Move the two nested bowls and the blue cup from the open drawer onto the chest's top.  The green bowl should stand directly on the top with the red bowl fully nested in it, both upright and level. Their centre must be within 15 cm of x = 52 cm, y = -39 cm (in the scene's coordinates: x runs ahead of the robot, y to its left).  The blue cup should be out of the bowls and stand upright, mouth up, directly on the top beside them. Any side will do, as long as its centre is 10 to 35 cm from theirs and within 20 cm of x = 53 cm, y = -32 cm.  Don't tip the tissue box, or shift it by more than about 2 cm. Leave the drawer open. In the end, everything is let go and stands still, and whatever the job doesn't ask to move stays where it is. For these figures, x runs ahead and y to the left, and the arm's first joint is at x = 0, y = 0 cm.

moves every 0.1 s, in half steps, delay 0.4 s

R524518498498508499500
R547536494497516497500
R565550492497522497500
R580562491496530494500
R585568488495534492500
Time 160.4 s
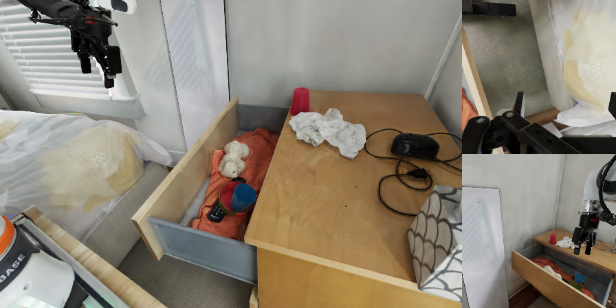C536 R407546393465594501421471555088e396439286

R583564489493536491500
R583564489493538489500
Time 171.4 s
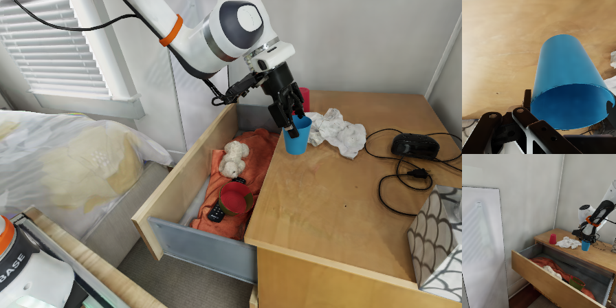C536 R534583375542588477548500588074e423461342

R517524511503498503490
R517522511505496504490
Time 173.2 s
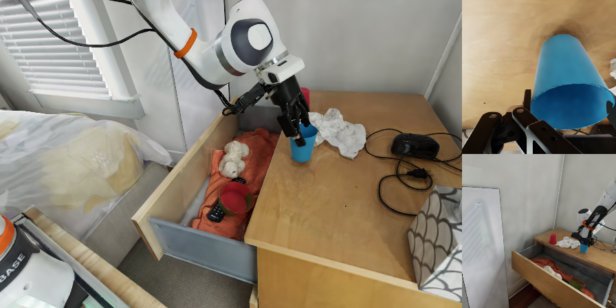C536 R539590377541588478547500588074e427467346

R498512499
R498518499
R499520497
R501518498
R501518498
R500500500
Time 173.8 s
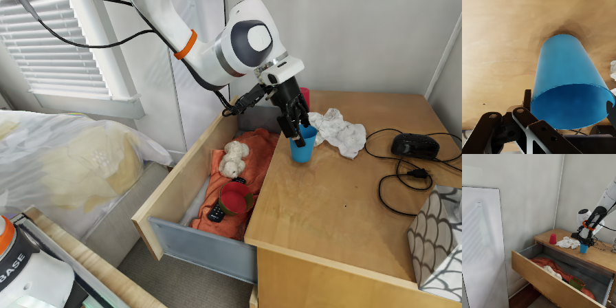C536 R538591377541588478547500588074e427467346

hold
hold
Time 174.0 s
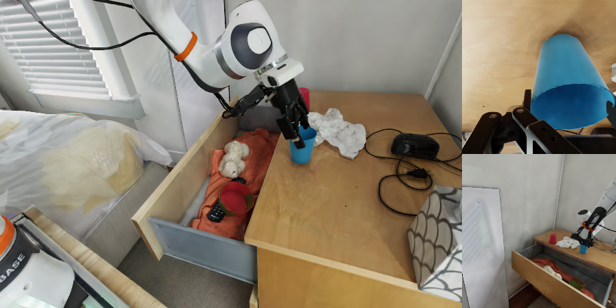C536 R538592377541588478547500588074e428468347

hold
R500500500500500500514
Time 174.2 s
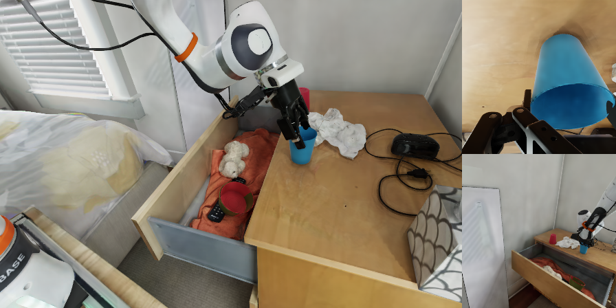C536 R538593377541588478547500588074e428468347

R500500500500500500514
R500500500500500500514
R500500500500500500508
hold
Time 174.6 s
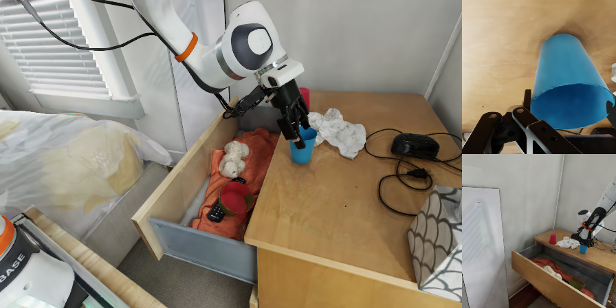C536 R539592377541588478547500588074e428468347

hold
hold
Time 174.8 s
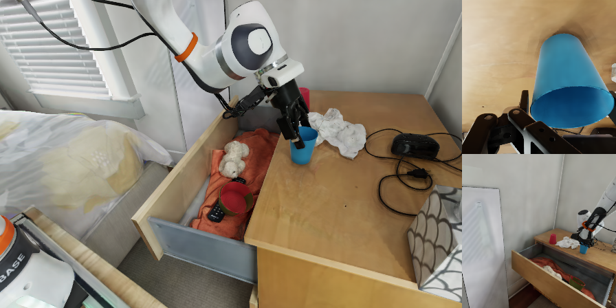C536 R539592377541588478547500588084e428468347

hold
hold
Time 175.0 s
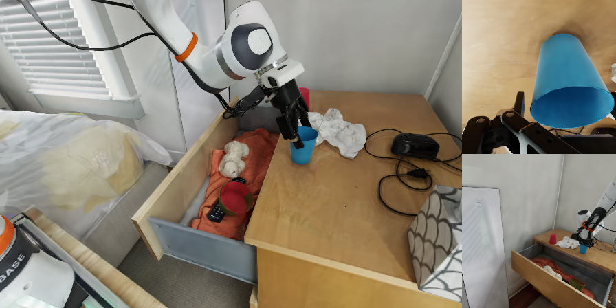C536 R539592377541588478547500588088e428468347

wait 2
R492478504
R485454507
R462422512499498502500
R438394514499496502500
R408408507497484508500
R384434496499474515500
R383464483498472516500
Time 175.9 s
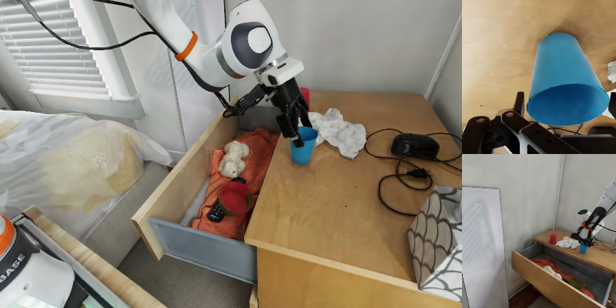C536 R539591379542588479546499589088e427467346

R382486474497464520460
R383496477499456521460
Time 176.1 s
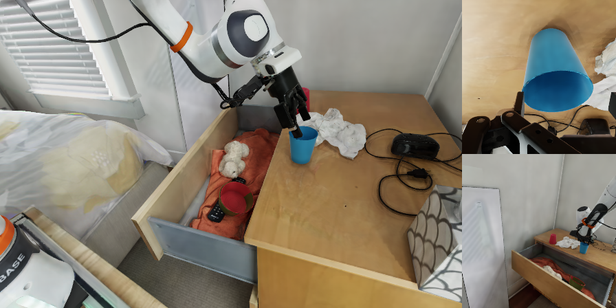C536 R537584382543588480545498589088e424464344

R385504484501450522460
R385508488504446523463
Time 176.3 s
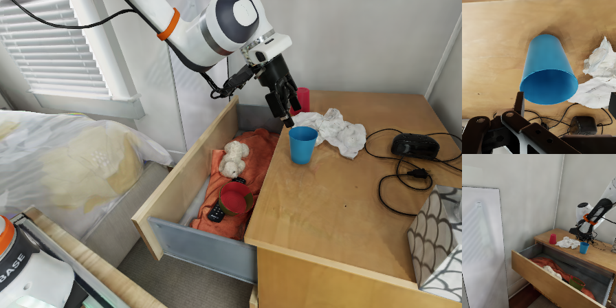C536 R531579384543589483539499592088e421459340

R389512490504444523473
R395516490504444523483
